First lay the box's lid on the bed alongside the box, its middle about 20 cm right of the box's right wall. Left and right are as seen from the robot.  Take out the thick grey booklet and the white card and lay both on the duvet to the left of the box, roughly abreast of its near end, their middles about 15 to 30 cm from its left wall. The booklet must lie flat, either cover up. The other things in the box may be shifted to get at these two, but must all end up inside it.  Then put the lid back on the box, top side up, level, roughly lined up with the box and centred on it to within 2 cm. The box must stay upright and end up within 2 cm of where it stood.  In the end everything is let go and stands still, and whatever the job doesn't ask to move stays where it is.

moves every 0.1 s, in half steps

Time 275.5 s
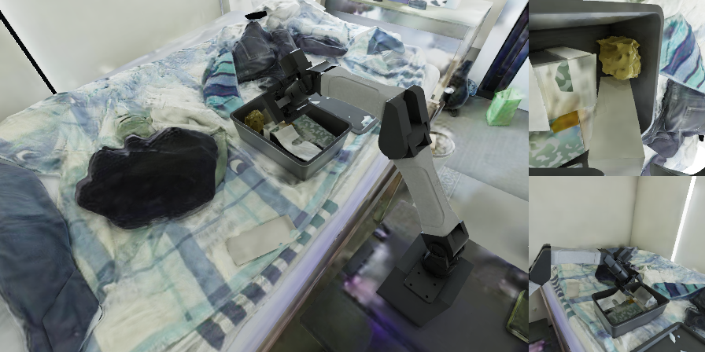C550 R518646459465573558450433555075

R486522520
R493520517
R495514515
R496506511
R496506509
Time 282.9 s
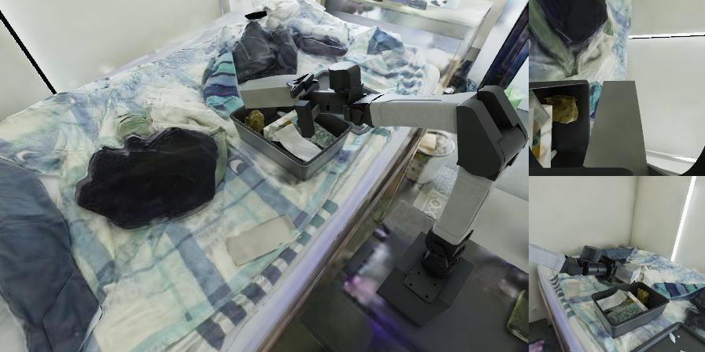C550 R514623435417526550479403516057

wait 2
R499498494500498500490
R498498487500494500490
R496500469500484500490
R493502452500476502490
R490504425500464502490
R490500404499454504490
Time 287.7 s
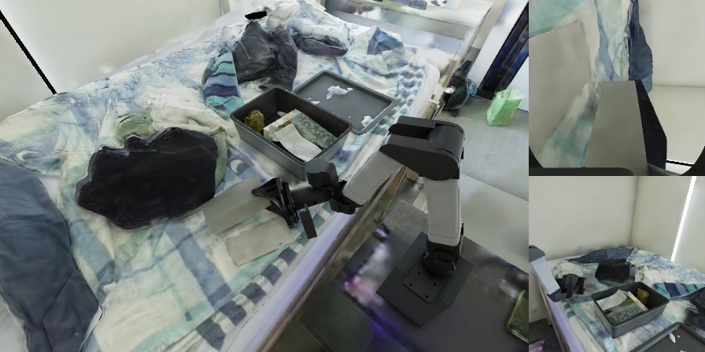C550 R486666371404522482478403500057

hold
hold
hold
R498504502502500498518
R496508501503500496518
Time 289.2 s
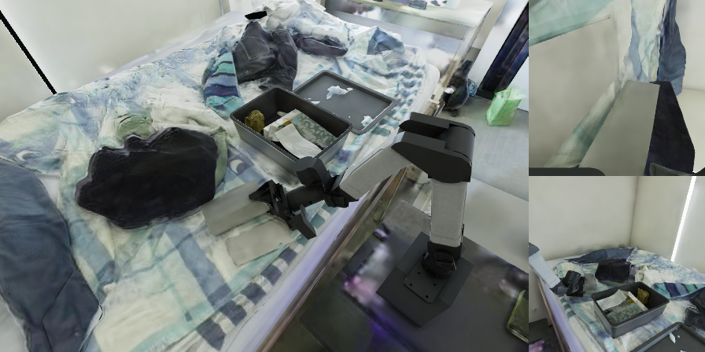C550 R487671371411544485457410494075

R575476505492504460500
R574450507489506465500
R562422504489504473500
R554410496487502475500
R549462487485502473500
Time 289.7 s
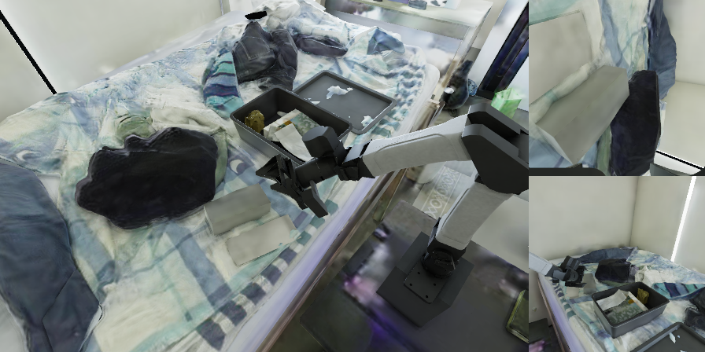C550 R492648376412546489455411492075

R547520479480500469500
R548566475478500465500
R543576476478500467500
R538564481481500472500
R534558482483500474500
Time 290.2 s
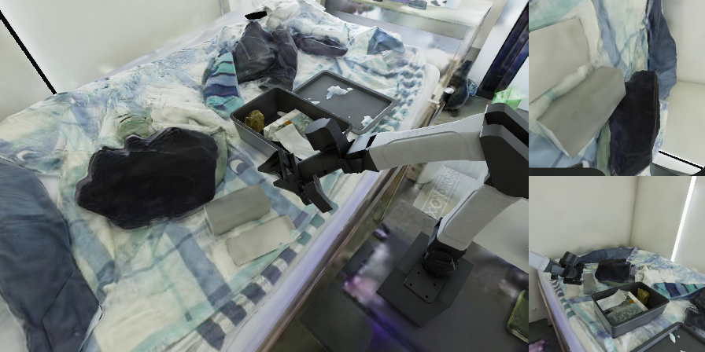C550 R495647375414550488451413495075

R532554484484500476500
R527546485488498479500
R521538486489498484500
R517530487492498488500
R510520490493498493500
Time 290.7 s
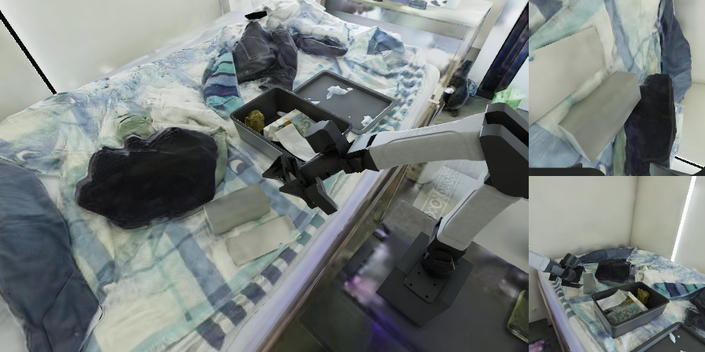C550 R498652373418555485444417499075

R505514495497500495500
R503510496
R502506500
R500502500
hold
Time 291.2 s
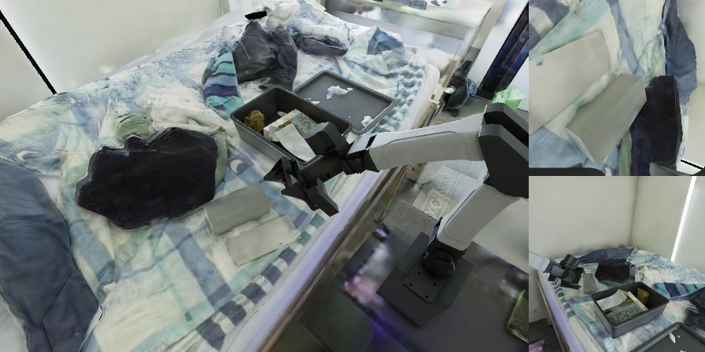C550 R499654373419557484442418500075

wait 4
R500498502
R499498504
R499496504
R498496502
R498496502
R507494507500502502460
R516492513500506502460
R538486522500512502469
R561476532499518504491
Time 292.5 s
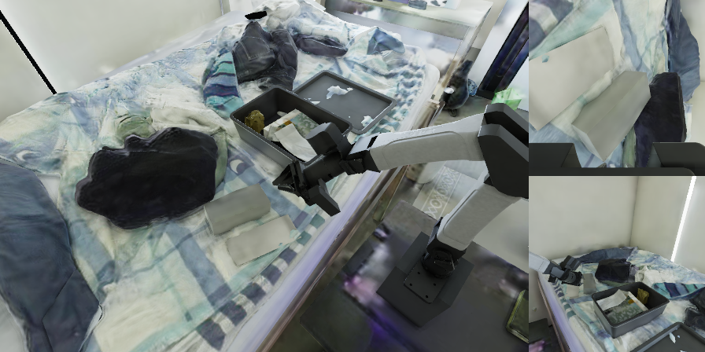C550 R502655375419558487442419502026

R576462539498522508508
R579454542498524508500
R580462538496522507500
R556478517493514503500
R558486514491512502500
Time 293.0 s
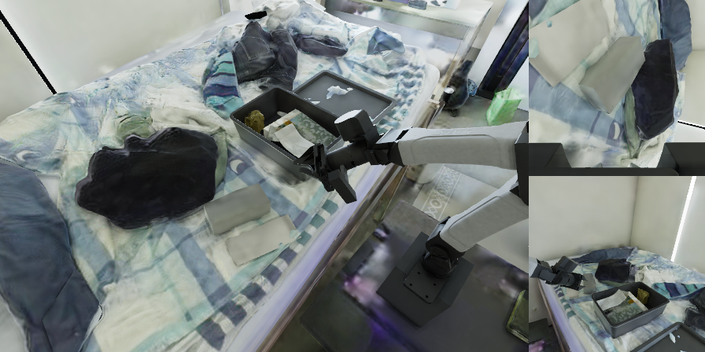C550 R516648385416554502446416509031

R562484514491514502500
R576480519491516504500
R562478516493514505500
R558482516493512505500
R559488520491512504500
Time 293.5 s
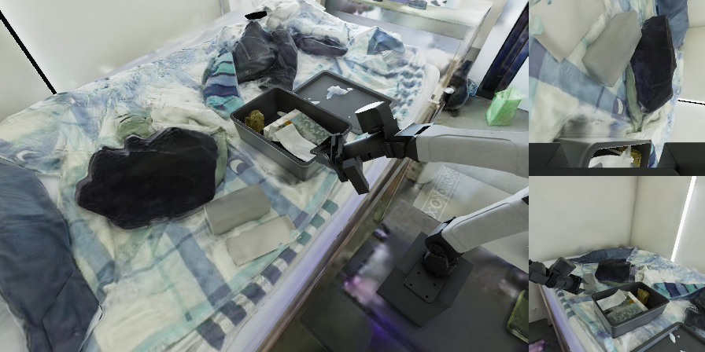C550 R529645392416552512450415518031

R570490526491516504500
R555488519493512505500
R549488518495508505500
R548490524495508505500
R558490536495512505500
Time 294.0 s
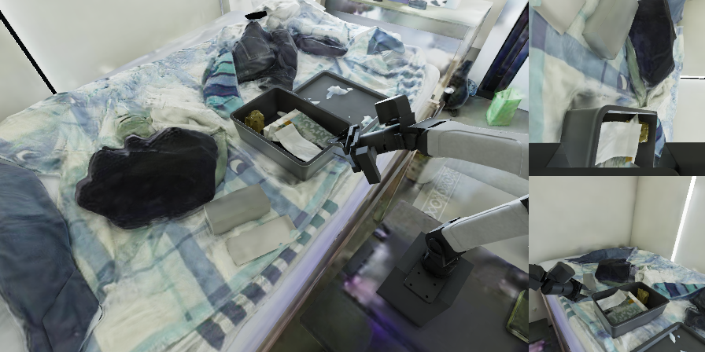C550 R542645401417551522455415527031

R545488529497508505500
R538486532497508505500
R539484540497508505500
R548482554498512508500
R540478547501508506500
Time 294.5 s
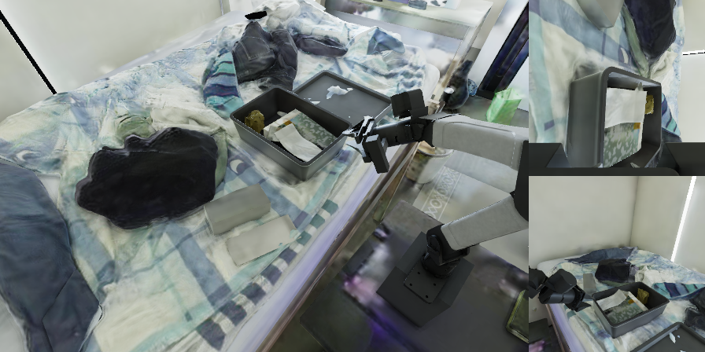C550 R554646410420551531460416536031

R538478544503508507500
R537476548503508507500
R546476558502512509500
R539476551503510507500
R537474550505510507500
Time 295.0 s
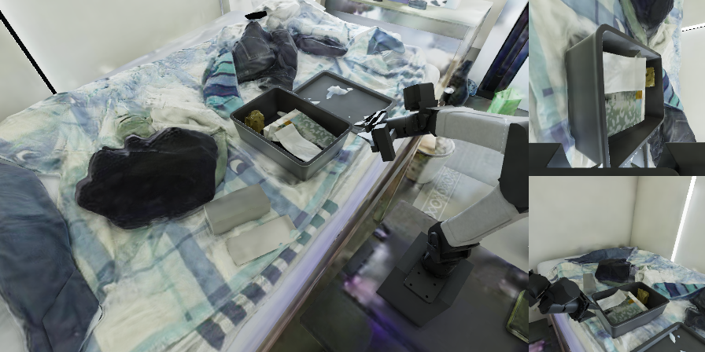C550 R564647420423551539465416542031

R538470554505510507500
R550470567506514509500
R542472557507510507500
R540476555507510507500
R540480557507512507500
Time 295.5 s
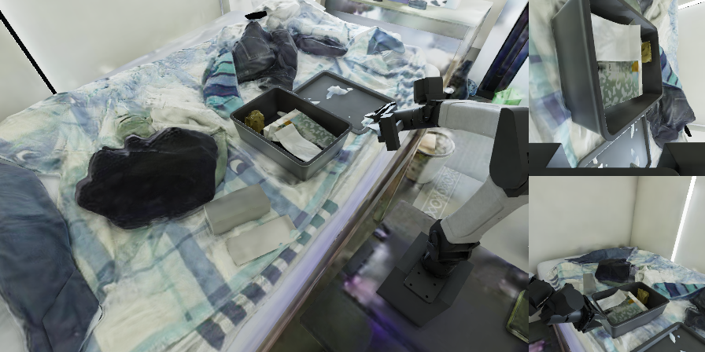C550 R574647430427550546471416545031

R550482567509514508500
R540480553509512506500
R542486553511512504500
R544492556516512503500
R556500566518516502500
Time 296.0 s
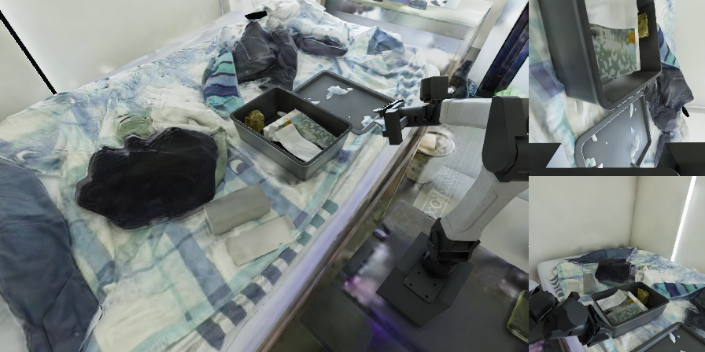C550 R584650439431548554476414545031

R546496554514514501500
R547500552518514500500
R549504552521514498500
R560520559523518496500
R552522545517516497500
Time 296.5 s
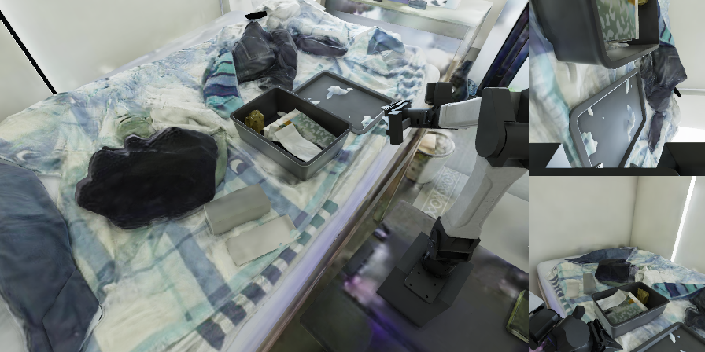C550 R594655448437543564479411540031

R547534540515514497500
R543532541517514497500
R544536543517514497500
R538530532513512498500
R527524526513508498500
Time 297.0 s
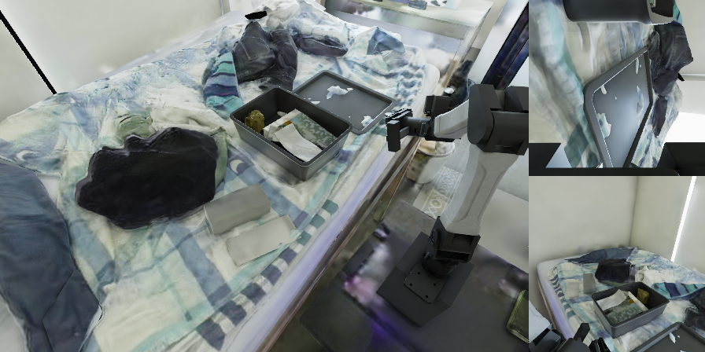C550 R601666454443541571481409537031

R520514522513506498500
R517516520511506498500
R516522513506506499500
R514520511504504499500
R513516509504504501500
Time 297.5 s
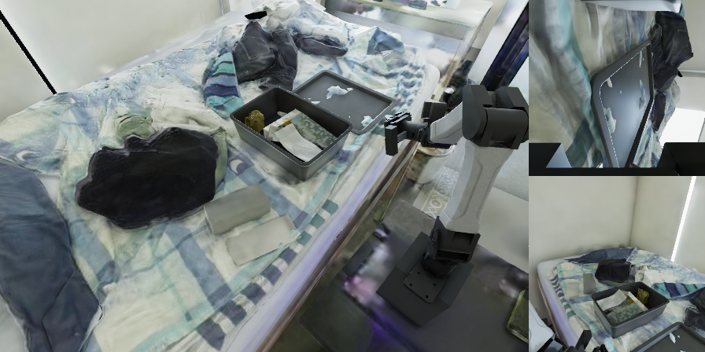C550 R603670457445539574480408533031

R513514509
R511512508
R511514508504504501500
R511514506
R509508506
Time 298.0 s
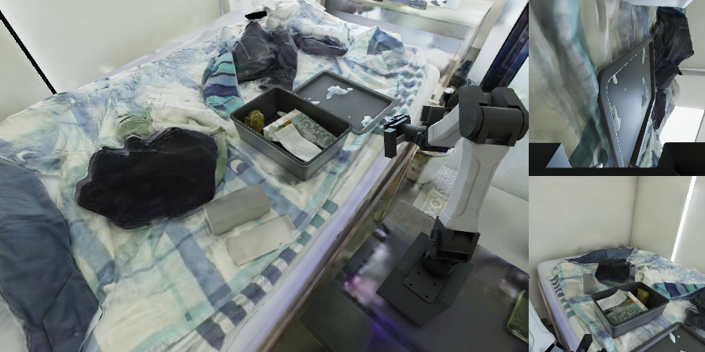C550 R604673458445537575480407532031

R507504504
R507500504
R508500502
R506502501
R506502501
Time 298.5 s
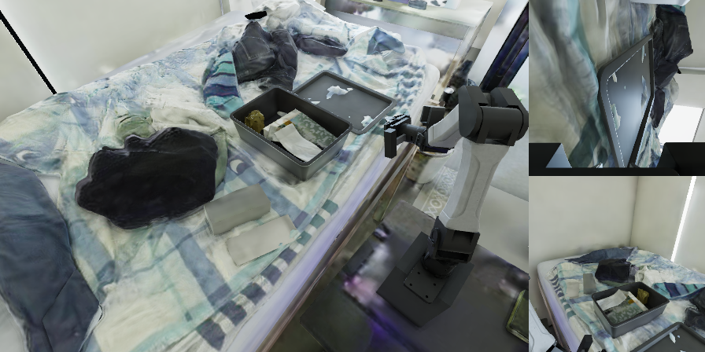C550 R605673458446536576481407531031

R504502501
hold
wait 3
R495504505
R490510510
R484516517
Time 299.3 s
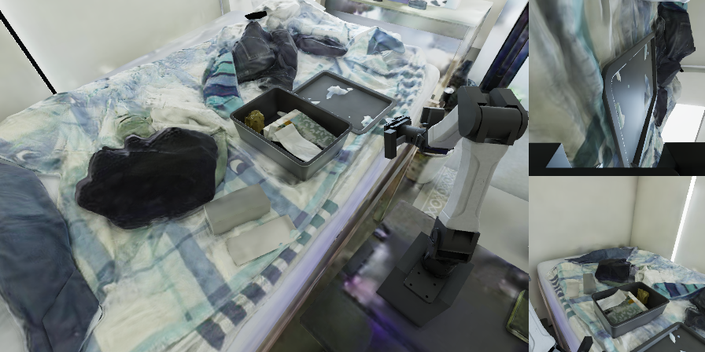C550 R605675458447537576482407533031

R479514524
R473506531
R471500535507500497500
R474492538507500497500
R476490538506500499500
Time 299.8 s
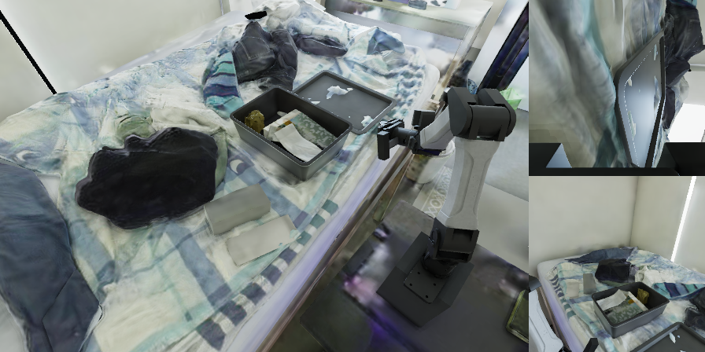C550 R603680462448539576482408535031

R472484539506498499500
R466480540508496500500
R458476539508494500500
R455472534510490500500
R446470534510488500500
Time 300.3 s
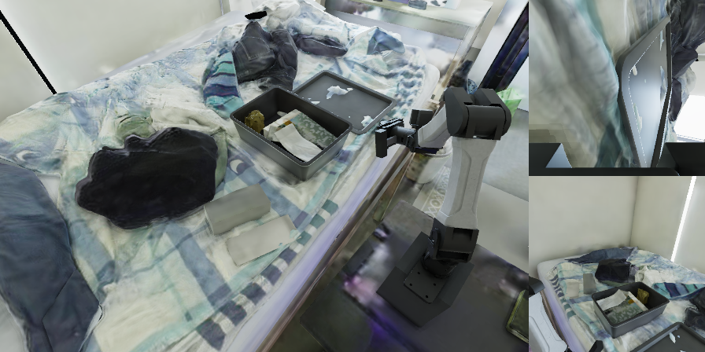C550 R605683464452541578483409538031

R442466535512486500500
R437466539512484500500
R433462542514482501500
R429460537516482501500
R428458535516480501500
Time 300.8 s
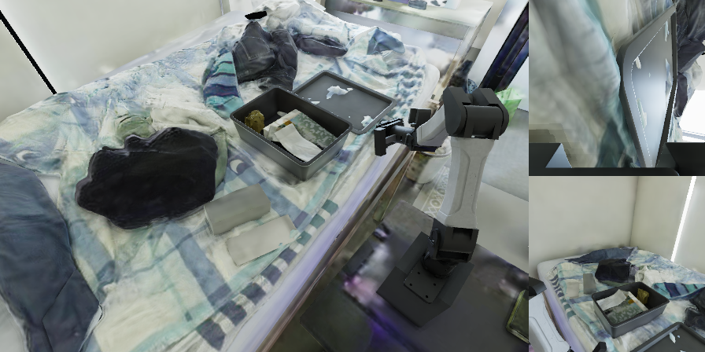C550 R606684466455544578484410541031

R426454532518478502500
R425454530518478502500
R425454530518476502500
R425454530518476502500
R425454530518476504500
R425454530518476504500
R425454530518476504500
R425454530518476504500
R425454530518476502500
R425454530518476502500
R425454530518476504500
R500500500500500500500
hold
R496500501
R492498500
R492498500
R495496497
R495492493502494498500
R501484484505492495500
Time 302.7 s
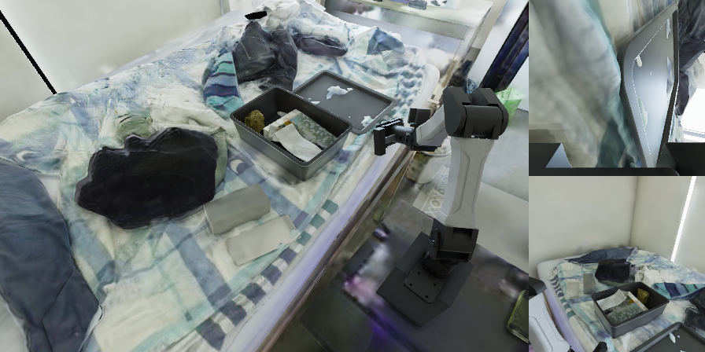C550 R607685466456544578484411542031

R501476476505488493500
R502460478509484496500
R504444482513482498500
R502432490514482501500
R497422495516480503500
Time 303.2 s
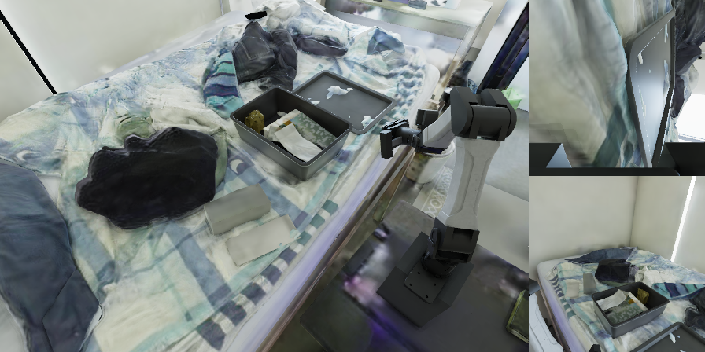C550 R609682463453542577481409538031

R489426504516480503500
R486434511514480503500
R484446521512484502500
R486452530510486502500
R489460526510490500500
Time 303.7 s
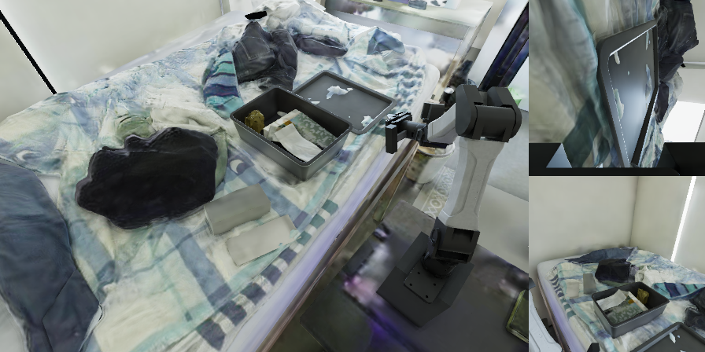C550 R609675466447537577481407531031

R488476520506490501500
R487494516502492500500
R486500511500492500500
R486504511500492500500
R486504509500494500500
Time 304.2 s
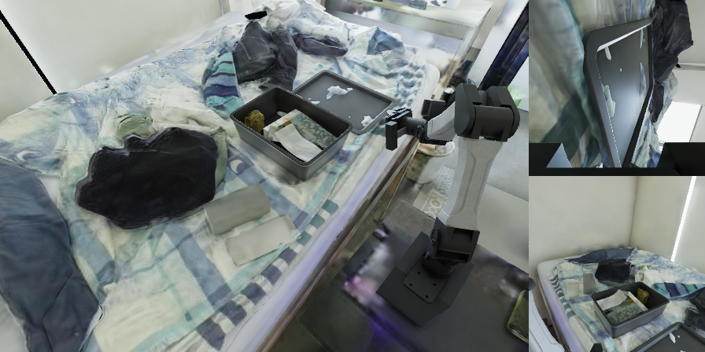C550 R609674469447535577481406529031

R483504513500494500500
R483504515
R483500513
R484496509
R487494506
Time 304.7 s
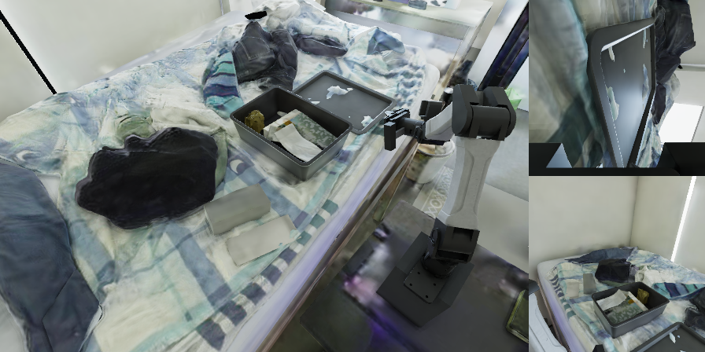C550 R608675470446536576481407530031

R489492506
R489492506
R489492506
R491494504
R491498502
R494502499
R496502497
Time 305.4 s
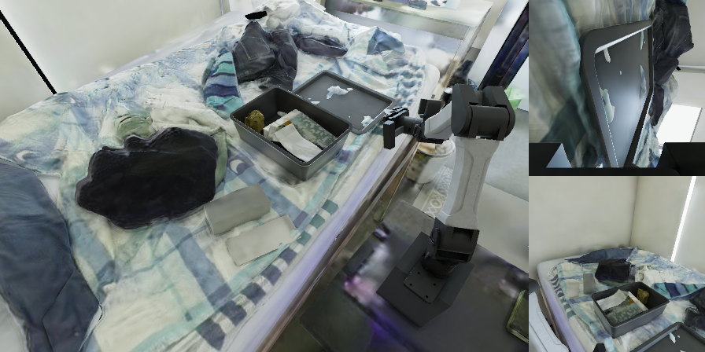C550 R607674471445535576480406529031

hold
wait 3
R502502502
R502504502
R501508504
R501510504
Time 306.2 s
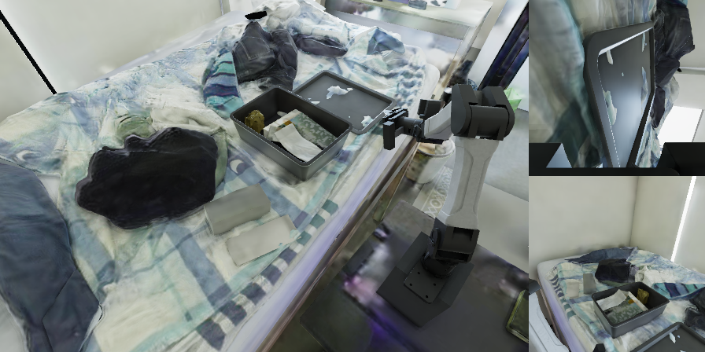C550 R607675471444536575480407530031

R498508508
R496502509
R493496513
R493494515
R493496517
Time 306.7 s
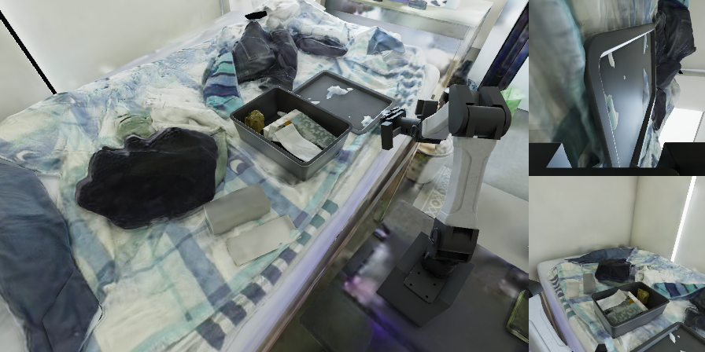C550 R605676472443535575480406529031

R495498517
R495500517
R496500518
R499500516
R499500516
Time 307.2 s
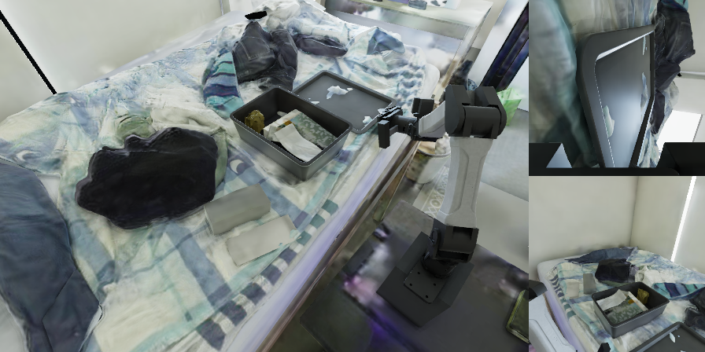C550 R603676475443535574479406528031

R496498518
R497496516
R500496512
R502494509
R502492509
